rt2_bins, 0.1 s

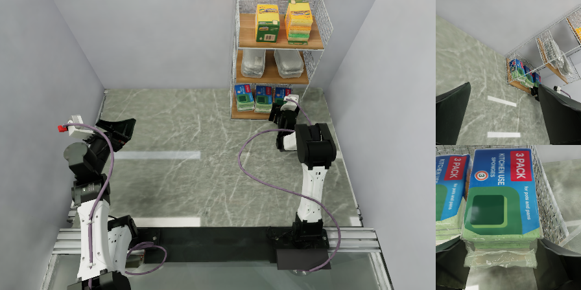R 567 -309 55, 98 -14 -16, -14 -99 0, 65. L 295 296 311, 99 -15 -2, -8 -67 73, 85. Camera -170 0 974, 51 -1 -86, 0 -100 1

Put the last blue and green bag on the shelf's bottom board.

0 129 128 125 128 128 128 99 128 128 128 128 128 128 0
